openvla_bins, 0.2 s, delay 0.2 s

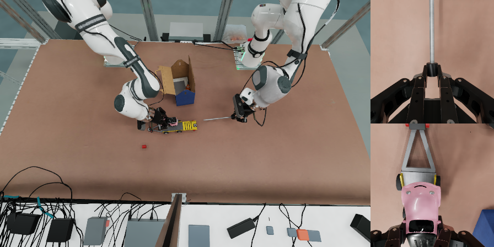R -106 -9 893, 46 23 86, -13 -94 32, 46. L 303 -43 889, -27 32 91, -10 -95 31, 20. Camera 932, 1 -32 -95

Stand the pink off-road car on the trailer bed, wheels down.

129 130 132 128 128 128 16 128 128 128 128 128 128 0
